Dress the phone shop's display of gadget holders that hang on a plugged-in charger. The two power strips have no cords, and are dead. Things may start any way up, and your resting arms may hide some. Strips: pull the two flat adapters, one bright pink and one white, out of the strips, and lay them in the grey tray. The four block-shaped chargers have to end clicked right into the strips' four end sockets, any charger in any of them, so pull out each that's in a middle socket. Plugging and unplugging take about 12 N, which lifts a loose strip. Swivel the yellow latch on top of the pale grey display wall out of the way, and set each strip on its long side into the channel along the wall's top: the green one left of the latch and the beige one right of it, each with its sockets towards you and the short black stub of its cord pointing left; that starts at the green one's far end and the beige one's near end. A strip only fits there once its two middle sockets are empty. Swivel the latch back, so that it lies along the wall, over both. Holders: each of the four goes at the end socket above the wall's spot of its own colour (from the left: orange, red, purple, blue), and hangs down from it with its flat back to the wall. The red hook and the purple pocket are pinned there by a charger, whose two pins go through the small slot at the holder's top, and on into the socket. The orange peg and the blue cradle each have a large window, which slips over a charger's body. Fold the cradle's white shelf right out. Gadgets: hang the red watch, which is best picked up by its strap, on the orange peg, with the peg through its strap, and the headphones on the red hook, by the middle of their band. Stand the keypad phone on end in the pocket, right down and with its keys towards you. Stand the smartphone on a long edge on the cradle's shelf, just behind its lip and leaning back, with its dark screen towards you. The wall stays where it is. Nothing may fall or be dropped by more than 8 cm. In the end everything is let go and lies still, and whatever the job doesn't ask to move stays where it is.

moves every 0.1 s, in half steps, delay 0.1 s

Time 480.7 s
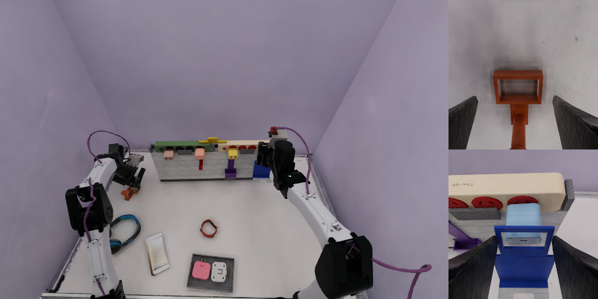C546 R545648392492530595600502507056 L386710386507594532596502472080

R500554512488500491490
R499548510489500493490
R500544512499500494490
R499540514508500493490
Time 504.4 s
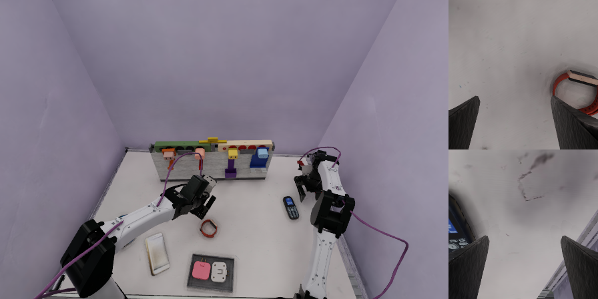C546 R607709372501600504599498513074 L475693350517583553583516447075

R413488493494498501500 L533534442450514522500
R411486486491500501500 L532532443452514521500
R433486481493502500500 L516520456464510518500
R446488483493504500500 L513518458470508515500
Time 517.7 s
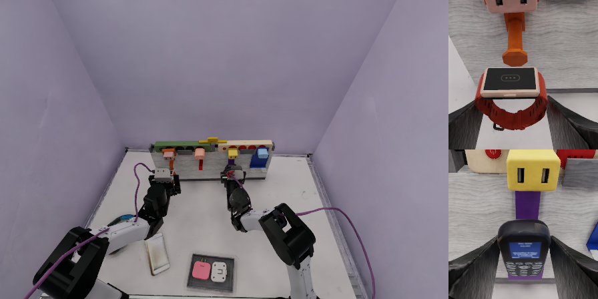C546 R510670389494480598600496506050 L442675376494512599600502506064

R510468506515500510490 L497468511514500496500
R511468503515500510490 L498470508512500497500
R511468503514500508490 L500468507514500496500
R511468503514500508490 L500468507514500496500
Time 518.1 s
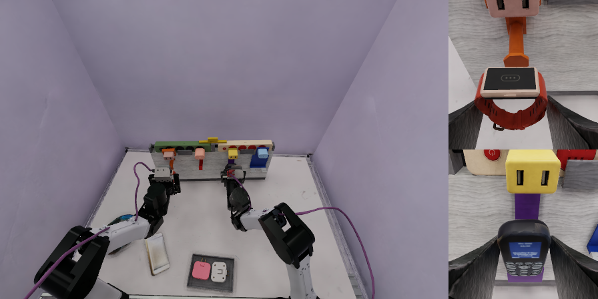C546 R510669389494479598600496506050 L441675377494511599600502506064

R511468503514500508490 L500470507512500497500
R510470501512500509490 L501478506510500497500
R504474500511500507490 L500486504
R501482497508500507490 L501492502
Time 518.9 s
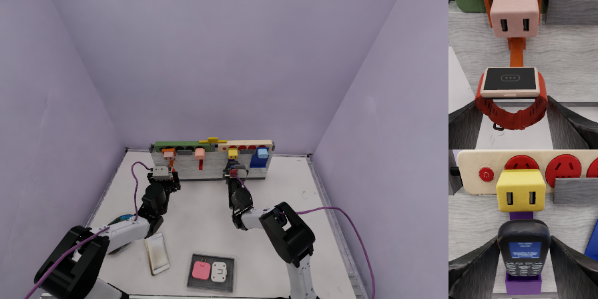C546 R512665390495473596600500505050 L441670378494505600600499506064

R498504501
hold
R501504502
R500506500
R500506500
R502506499
R503506501
R503506501
R500506500
R500506500
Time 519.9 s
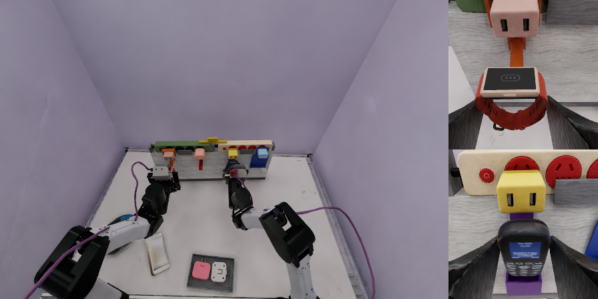C546 R512665390495473596600500505050 L441671378494505600600499506064

R500504500
hold
hold
hold
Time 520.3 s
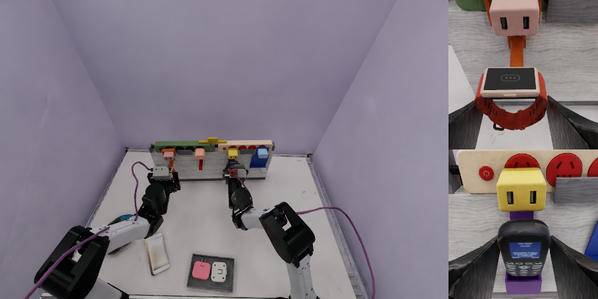C546 R512665390495473596600500505050 L441671378494506600600500506064

hold
R501500502
R501502502
R500500504500498500490
R499502505
R497500506
R495498507503496501490
R495496507
R495494507504496502490
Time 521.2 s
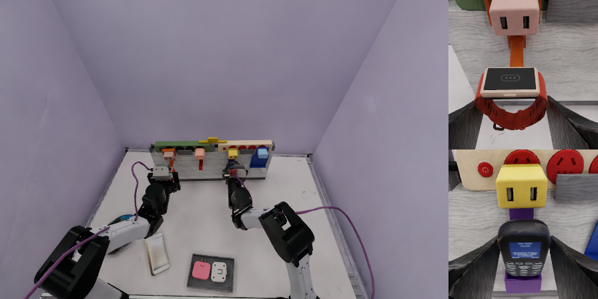C546 R512666391495474596600499505050 L441671378494506600600500506064

R495492507504494502490
R493490508504494502490
R492490507504494502490
R492490507504494502490
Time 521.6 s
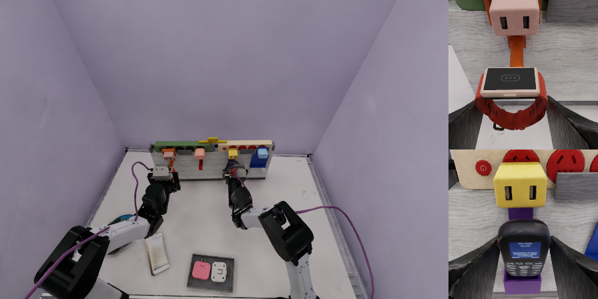C546 R512667391495474596600499505050 L441671378494506600600500506064

R492498507503494501490
R491506505501494502490
R492510507
R491512505500494500490
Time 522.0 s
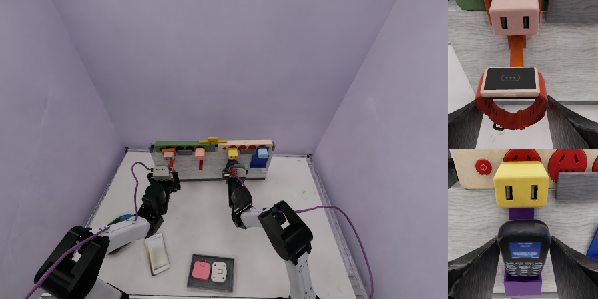C546 R512668392495474596600499505050 L441671378494506600600500506064

R493504504
R493500504
R495502503503496501490
R493506504500496500490
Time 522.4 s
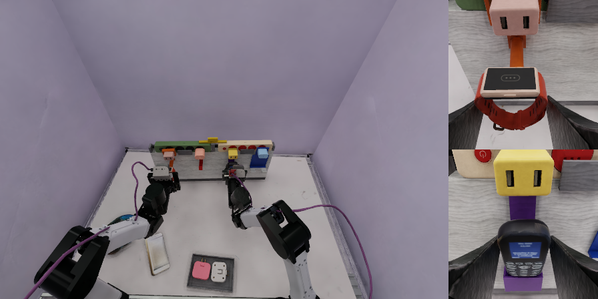C546 R511670392494476597600498506050 L441671378494506600600500506064

R495510503
R494508506496496500490
R494504510491496501490
R493504516486496499490
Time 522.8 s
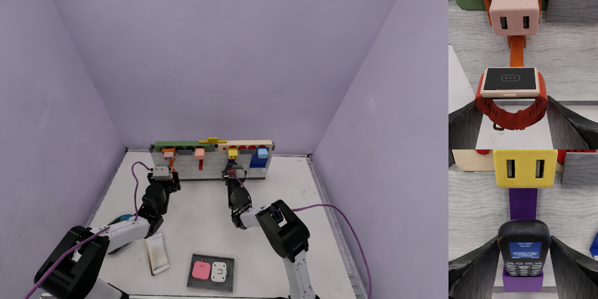C546 R511672393494477597600498506050 L441671378494506600600500506064

R495504519481496499490
R495500519478496501490
R498500513481496499490
R497502511481496499490
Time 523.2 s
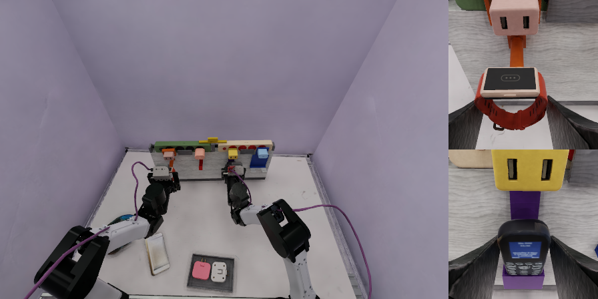C546 R510673396494484598600498506050 L441671378494506600600500506064

R499506510481496499490
R498508513481498499490
R500510512479498500490
R501512509481498499490
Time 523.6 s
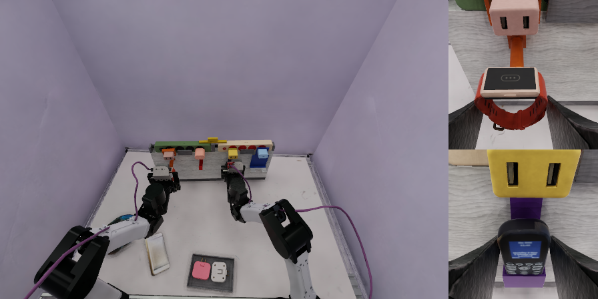C546 R510675398494491599600498506050 L441671378494506600600500506064

R501508506484498500490
R500504504488496500490
R498500504492496502490
R498500501494496501490
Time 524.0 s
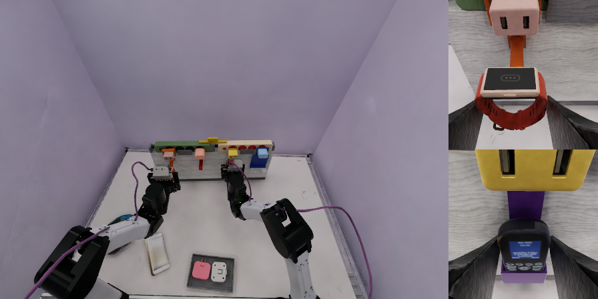C546 R510678399494498600600497506050 L441671378494506600600500506064

R498506501494496501490
R498512501492496502490
R498512501491498501490
R498516501491498501490
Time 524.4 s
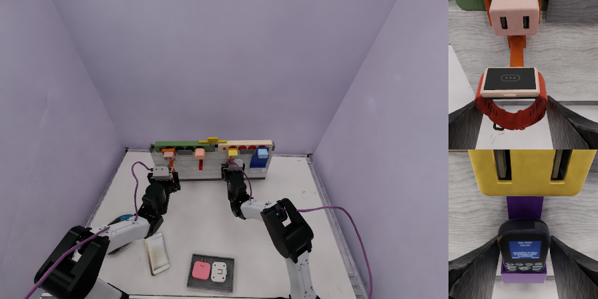C546 R510678400494499600600498506050 L441671378494506600600500506064

R498518501491498501490
R497518499493498500490
R497520499493498500490
R497518499493498500490
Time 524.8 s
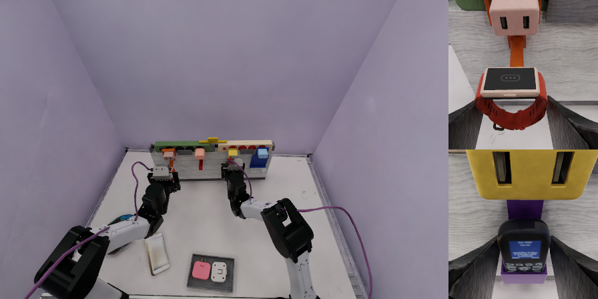C546 R510678400494499600600498506050 L441671378494506600600500506064

R497518499493498500490
R499518498493498500490
R499518498493498500490
R499518498493498500490
R499518498493498500490
R499518498493498500490
R498518497495496499490
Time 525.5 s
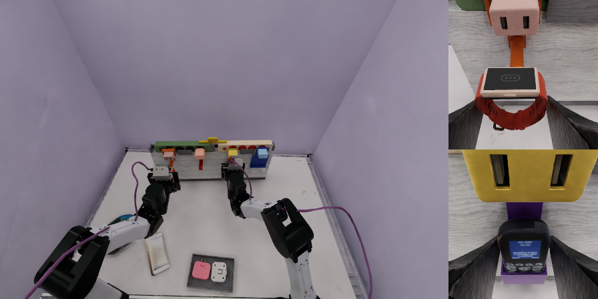C546 R510678400494500600600499506050 L441671378494506600600500506064

R500500500500500500490
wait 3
L500502504
L501504509
L500504516501500502500
L500506521
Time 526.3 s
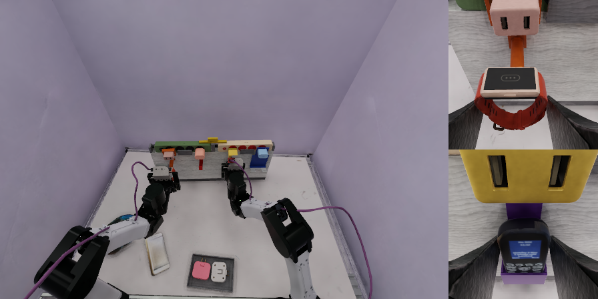C546 R510678400494500600600500506050 L441671378494506600600500506064

L502508524
L503506521
L503502521
L503498521
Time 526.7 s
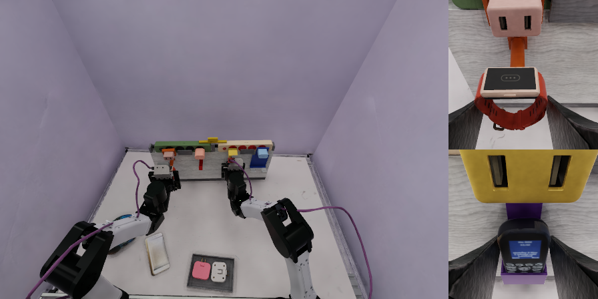C546 R510678400494500600600500506050 L441673381493507600600500507064

L502496524
L502498524
L500500521
L502502520
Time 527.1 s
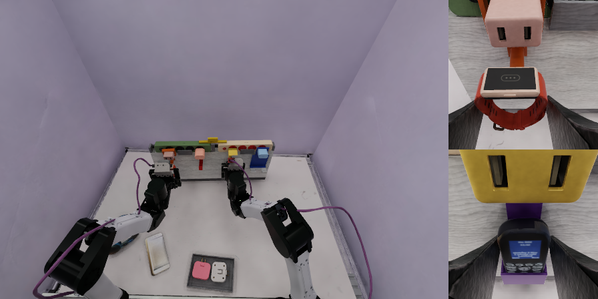C546 R510678400494500600600500506050 L441672383493506600600500507064

L500502521
L502500524
L502502524
L501504522
